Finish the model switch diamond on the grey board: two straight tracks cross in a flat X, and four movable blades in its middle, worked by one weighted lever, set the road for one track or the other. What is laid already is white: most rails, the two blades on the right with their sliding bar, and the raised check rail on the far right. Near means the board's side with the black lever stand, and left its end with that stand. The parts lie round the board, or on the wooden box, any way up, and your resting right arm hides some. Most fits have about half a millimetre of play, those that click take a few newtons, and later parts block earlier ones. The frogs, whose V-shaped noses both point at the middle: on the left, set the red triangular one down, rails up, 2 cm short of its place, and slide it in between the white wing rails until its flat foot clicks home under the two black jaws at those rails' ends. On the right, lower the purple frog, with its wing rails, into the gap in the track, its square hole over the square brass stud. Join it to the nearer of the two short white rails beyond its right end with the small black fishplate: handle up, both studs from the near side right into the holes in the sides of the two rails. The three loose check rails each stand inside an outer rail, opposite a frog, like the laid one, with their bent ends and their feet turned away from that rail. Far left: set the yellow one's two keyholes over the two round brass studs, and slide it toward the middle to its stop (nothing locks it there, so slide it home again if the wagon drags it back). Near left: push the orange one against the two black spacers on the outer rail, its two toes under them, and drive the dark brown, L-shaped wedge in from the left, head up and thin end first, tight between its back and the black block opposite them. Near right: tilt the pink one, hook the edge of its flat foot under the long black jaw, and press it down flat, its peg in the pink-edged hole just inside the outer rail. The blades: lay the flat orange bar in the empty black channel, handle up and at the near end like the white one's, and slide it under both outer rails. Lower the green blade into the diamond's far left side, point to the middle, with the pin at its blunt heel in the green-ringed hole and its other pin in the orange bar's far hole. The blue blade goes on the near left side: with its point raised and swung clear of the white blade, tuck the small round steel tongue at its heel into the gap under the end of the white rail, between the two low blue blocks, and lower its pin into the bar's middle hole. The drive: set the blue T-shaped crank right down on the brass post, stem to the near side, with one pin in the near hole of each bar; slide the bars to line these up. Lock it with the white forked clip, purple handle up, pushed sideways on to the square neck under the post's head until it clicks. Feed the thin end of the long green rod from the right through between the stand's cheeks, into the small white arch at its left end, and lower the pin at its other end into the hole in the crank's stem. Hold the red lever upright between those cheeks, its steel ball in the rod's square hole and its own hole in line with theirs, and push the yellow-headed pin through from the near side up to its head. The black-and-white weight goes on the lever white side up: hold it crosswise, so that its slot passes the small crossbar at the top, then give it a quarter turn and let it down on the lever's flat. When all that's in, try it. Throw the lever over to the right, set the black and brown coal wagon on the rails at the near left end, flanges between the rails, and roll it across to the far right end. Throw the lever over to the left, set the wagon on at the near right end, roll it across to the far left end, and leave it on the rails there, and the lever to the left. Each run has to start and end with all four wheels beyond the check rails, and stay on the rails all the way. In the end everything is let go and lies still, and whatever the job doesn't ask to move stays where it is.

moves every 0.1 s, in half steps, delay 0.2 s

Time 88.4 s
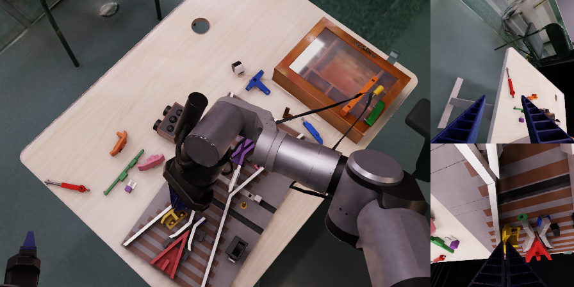C571 R476751297472593476565500424005e553669285 L406732278474557577531429563056e430689157

R515504508
R514504510
R514504510
R514504510
R510504509
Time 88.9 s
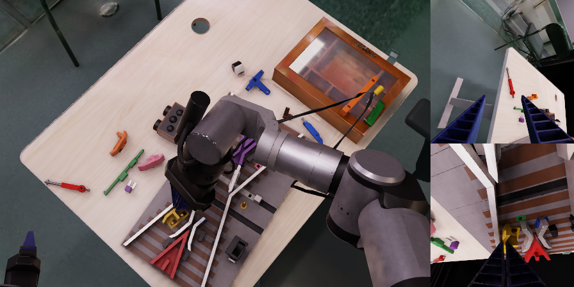C571 R478751298472593476565500424005e553669285 L406732278474557577531429563056e430689157

R509504506
R509504506
R509504506
R509504506
R509504506
R509504506
R509504506
R509504506502500499514
R509504506502500499505
R503502503
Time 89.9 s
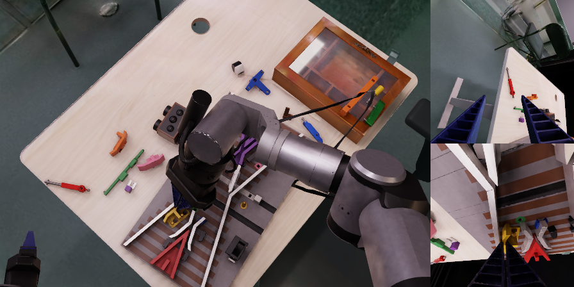C571 R479751298473593476565500424011e554669285 L406732278474557577531429563056e430689157

R499500506
hold
hold
hold
R503480505 L507492512496508507500
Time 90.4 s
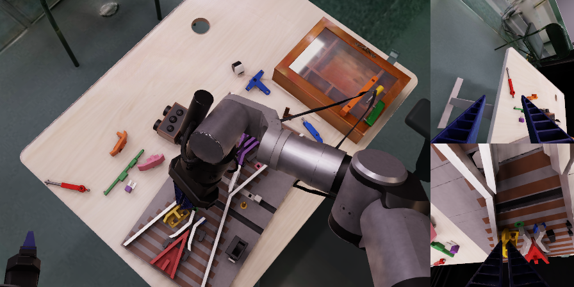C571 R479752299473593477565500424009e555669286 L406732278474557577531429563056e429689159

R508462510 L517484523493516513500
R511442513 L525480535492522517500
R512430511502498500500 L527484535489526520500
R508444510 L520490527492518515500
R510446511510494502500 L518494527495516513500
R521440515518492502500 L522498530492520515500
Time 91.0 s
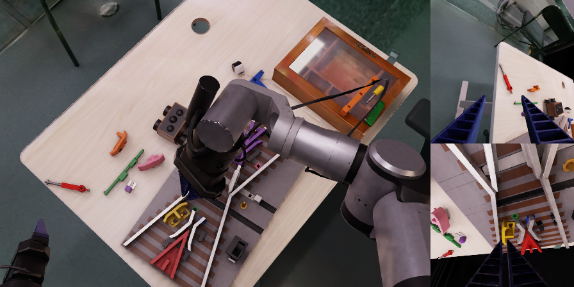C571 R483740302474594478565501424009e561664288 L411728285478560577550439561056e423687165

R524434520520492503500 L523494534494520515500
R528440519520492503500 L524496537494520515495
R535444527522490501500 L528502538492520515495
R537448527520490501500 L526500537494520515500
R541454528520490501500 L528502538494520515500
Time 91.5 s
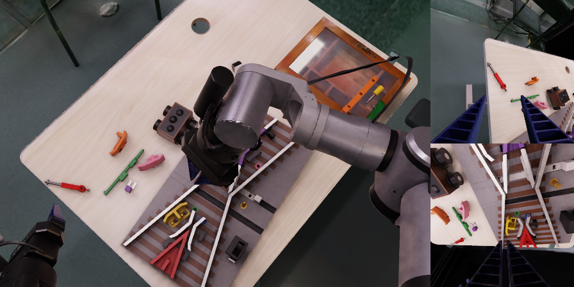C571 R490725309473596494569515430009e571657290 L417727293484562577568451554052e419686174

R546460531523490499500 L529504542494520515500e501498548
R545462533523490499500e544482490 L529504542494520515500e503498548
R545466535523490499500e544484488 L532508540496520516495
R551472537523492499500 L531510542496522516495
R549476536521492499500 L531512542497522514500
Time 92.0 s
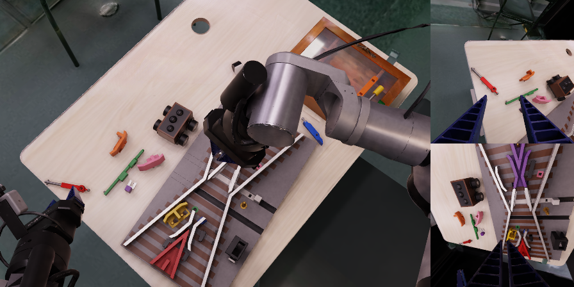C571 R502715318474596511575527440009e582650289 L424728303489563577583464542050e417684186

R549480536521490499500 L529512542496522516500
R552484539523490497500 L533516543496522516500
R549488534521492497500 L530514540497520514500
R547492534521492497500 L528520538498522516500
R553496537524492495500 L529526542498524518500
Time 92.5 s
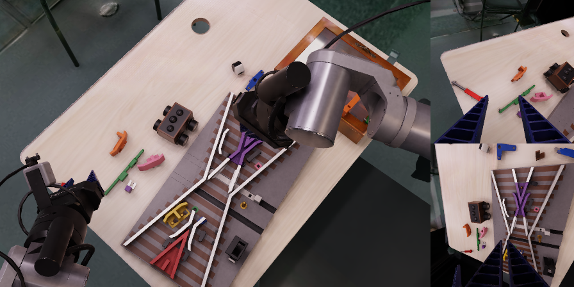C571 R515710329474592529580537453009e594643284 L432732314495565576594477525047e418681198

R544500529519494496500 L525524533497518514500
R539504526520492494500 L521524532499520514500
R541506528524490495500 L524532530500524516500
R536506521519492496500 L519528525499520512500
R526510512511496496500e516504483 L514528518498512508500
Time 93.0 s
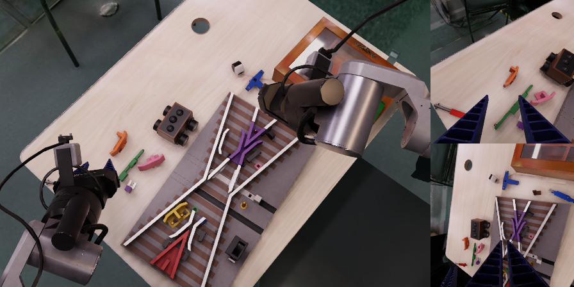C571 R527710339475585546584543467009e602638279 L438738323501565576600492505047e420679207

R516510510509496496500e509512488 L508526516501508506500e521504517
R511510507507498497500 L510524511501508506500
R509508504506498499500 L504520507
R505506503 L506516508500504502500
R508506502504498499500 L508512508
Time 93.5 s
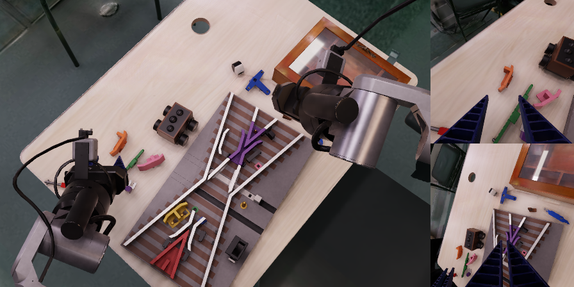C571 R532712343476581553586543474009e605638276 L440744326504565576600497498047e424678212

R507502506 L504510507499504504500
R506504501502498499500 L507512506
R505504503504498499500 L507512506501504502500
R504504501 L505508503
L504504501
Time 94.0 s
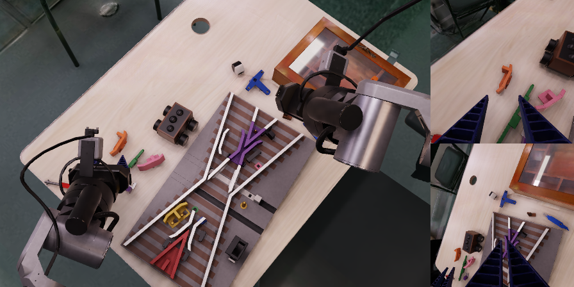C571 R534713344476579556587543477009e606638274 L441747328505565576600500494047e426678214

L503500503
hold
hold
hold
hold
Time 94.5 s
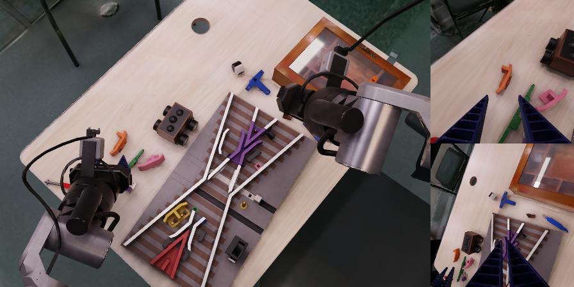C571 R534713344476579556587543477009e607638274 L442748328505565576600500494047e427678215

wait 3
L501506504500500500470
L502512511500502500470
L499514514498502500482
L497514514
L497508512
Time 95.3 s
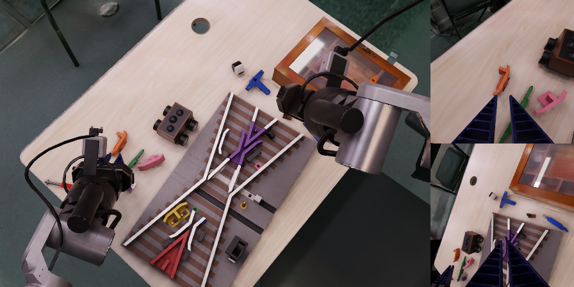C571 R534713344476579556587543477009e607638274 L442750330506566575600499493018e428677217

L498510510
L497512512
L499514512500500498500
L497512512
L495512511
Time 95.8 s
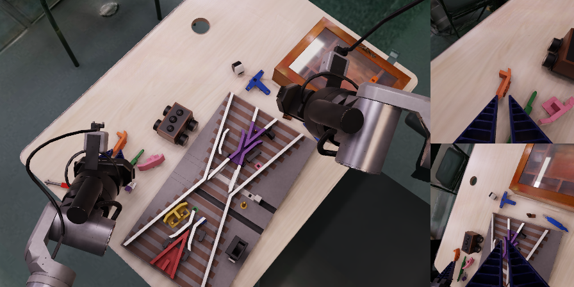C571 R534713344476579556587543477009e607638274 L443752333507565575600498492018e432675222

L497506505
L497506505
L498510508
L499508506
L495504503
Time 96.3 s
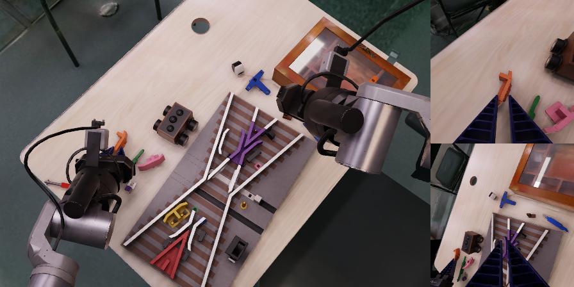C571 R534713344476579556587543477009e607638274 L443755335507565575600498492018e436673225

L498504501
L500502502500500500482
L500500500500500500482e497492505
L498500500500500500493
L496502499500502502495
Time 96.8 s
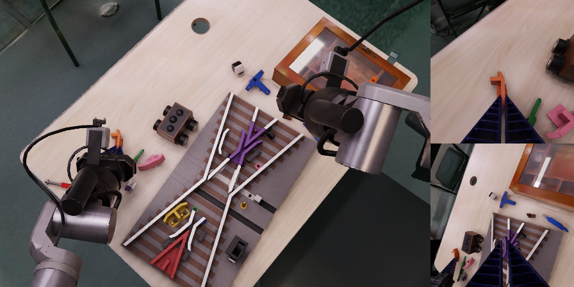C571 R534713344476579556587543477009e607638274 L443755336507565575600497493006e438672227

L496500499500500502495
L499500498500500500495
hold
L496502499
hold
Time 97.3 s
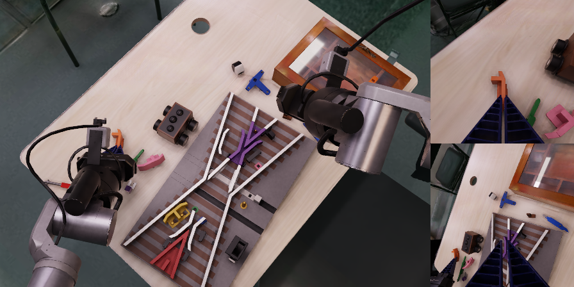C571 R534713344476579556587543477009e607638274 L443755336507565575600498492006e437672228

hold
hold
hold
L502480500
L502460500
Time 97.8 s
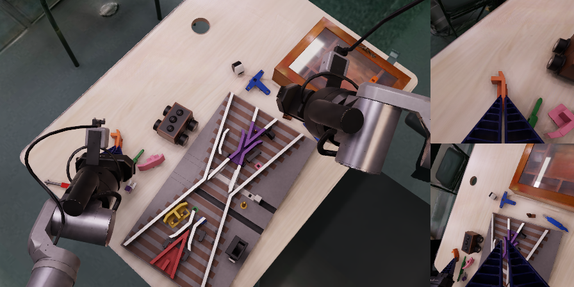C571 R534713344476579556587543477009e607638274 L442755336507565575600499492006e435672226

L523448481500504500495
L549450458500508498495
L562462447500508498495
L559472450500508498495
L555478449500508498495
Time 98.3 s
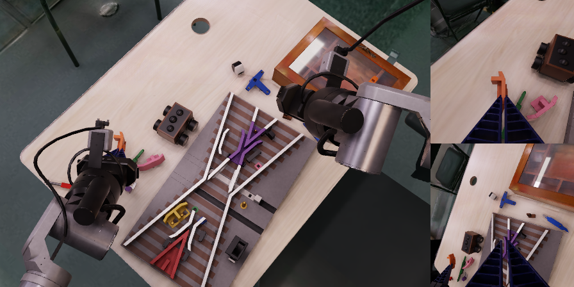C571 R534713344476579556587543477009e607638274 L449745329508566575599500489006e426674219

L530486470
L534492469
L541490458500504500495
L554492447499506498495
L530494468
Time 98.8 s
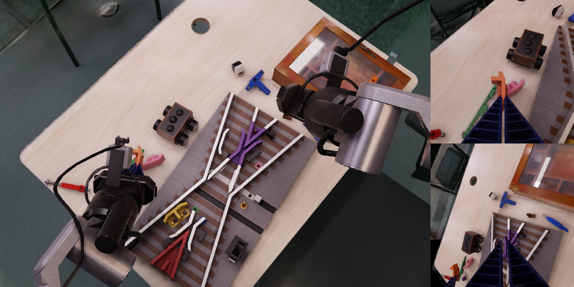C571 R534713344476579556587543477009e607638274 L460742318512566574599499484005e423678211

L535498465500504500495
L541496456500504500495
L554500445498506500495
L533498467e512520474
L535500465500504500495e515522473
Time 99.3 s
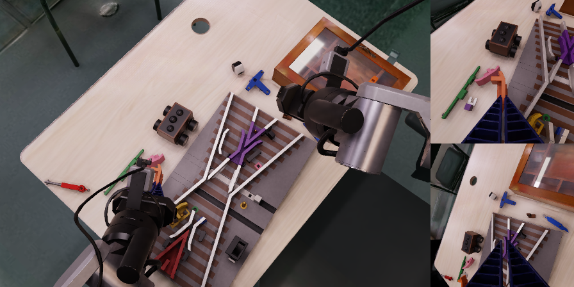C571 R534713344476579556587543477009e607638274 L471741307515566573598499480005e423683203

L541500456500504498495
L556504446500506498495
L536502468
L537506466499504498495
L541506456500504500495
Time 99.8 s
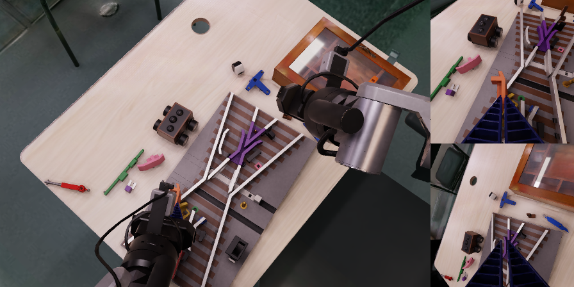C571 R534713344476579556587543477009e607638274 L480741298518566573597499477005e426687197

L551510448498506500495
L537506466
L526508475500504500495e515512479
L524512475
L525514473499504498495
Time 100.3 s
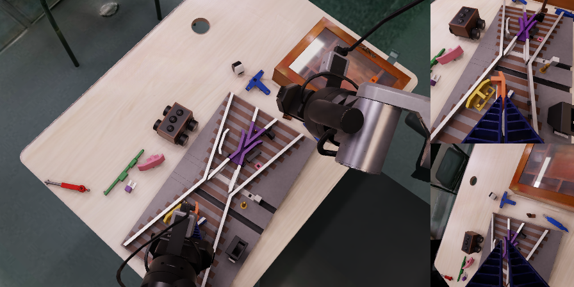C571 R534713344476579556587543477009e607638274 L489743289520566573596500474005e430690192

L521510480
L518508486
L515506487
L513506489500502500495
L511506490
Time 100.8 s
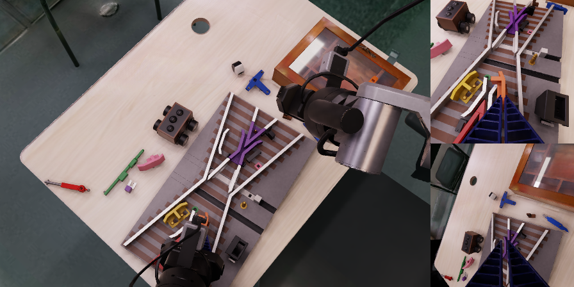C571 R534713344476579556587543477009e607638274 L493745284522566572596499472005e432692189

L511504490
L513504489500502500495
L508504494
L505500497
hold
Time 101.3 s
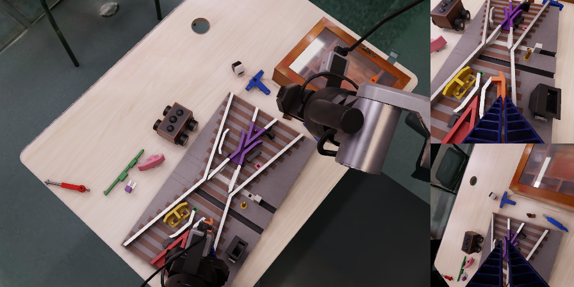C571 R534713344476579556587543477009e607638274 L496746282522566572596500471005e433693187

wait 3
L500504500500500500507
L500508500
L500512500
L500512500
L500510498
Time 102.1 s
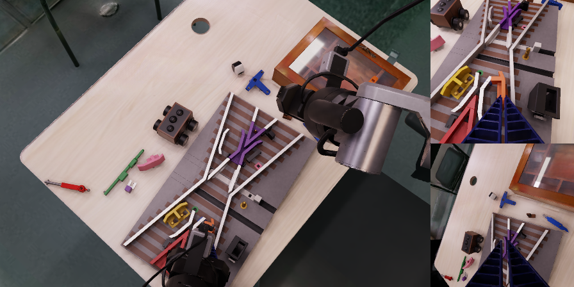C571 R534713344476579556587543477009e607638274 L496748282522566572596500471006e434693187

L500508500
L500508500
L500508500
L500508500
L502508500
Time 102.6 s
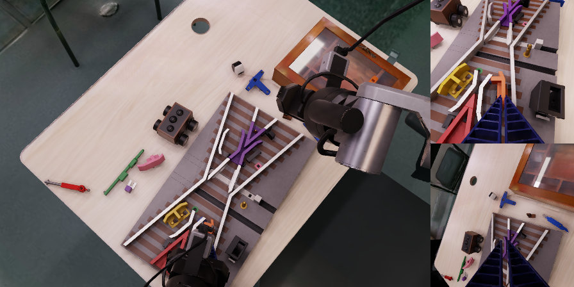C571 R534713344476579556587543477009e607638274 L495750282522566572596500471006e434693187

L502506500
L502504499
L500504498
L500504500
L500504500
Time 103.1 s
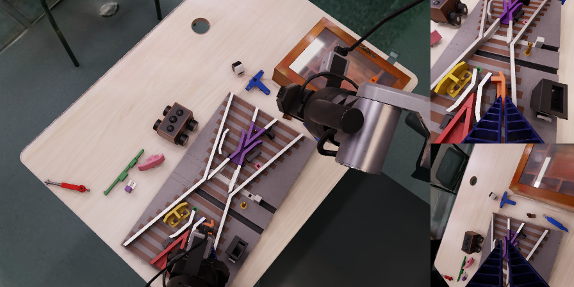C571 R534713344476579556587543477009e607638274 L496751282522566572596500471006e434693187

L500504500
L500504500
L502504500e494496509
L502504500e494496509
L498504501
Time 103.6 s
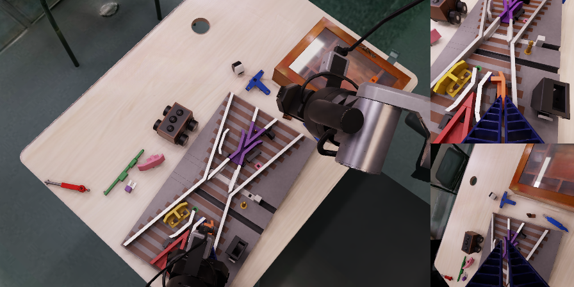C571 R534713344476579556587543477009e607638274 L496752282523566572596499471006e434693187

L498504500
L498504500
L498504500
L500500500
hold
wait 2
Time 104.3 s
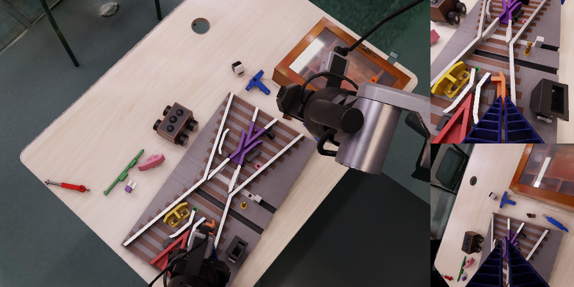C571 R534713344476579556587543477009e607638274 L496752282523566572596499471006e434693188

L498502500
L499504498
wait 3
L500502498
L503502497
L503502497
L505502497
L505502497
L505502497
L507502496
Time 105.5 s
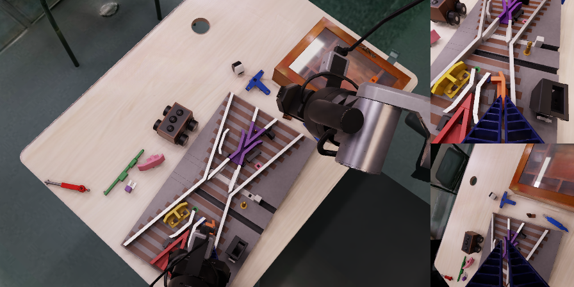C571 R534713344476579556587543477009e607638274 L496752282522566572596500471006e434693188

L507502496
L509502496
L509502496
L500500500
L500500500500500500500
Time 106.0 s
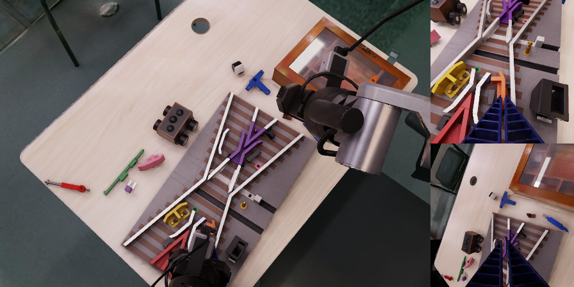C571 R534713344476579556587543477009e607638274 L496752282522566572596500471006e435693188

hold
hold
hold
hold
L500500498
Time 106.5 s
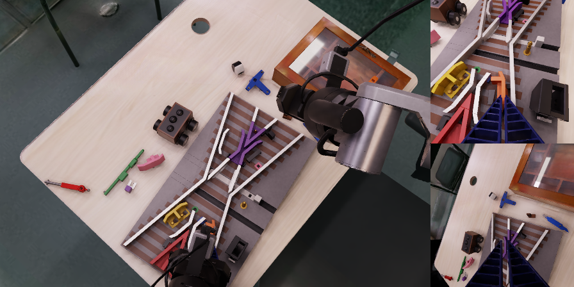C571 R534713344476579556587543477009e607638274 L496752282522566572596500471006e434693188

L499502498498502500500
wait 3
L502500499
L503500497
L505502497
L505502497
L507500497
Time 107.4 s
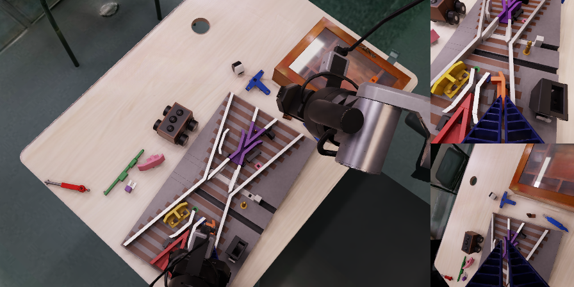C571 R534713344476579556587543477009e607638274 L496752282522566572596500471006e434693188

L507500496
L507502496
L507502496
L507502496
L507502496
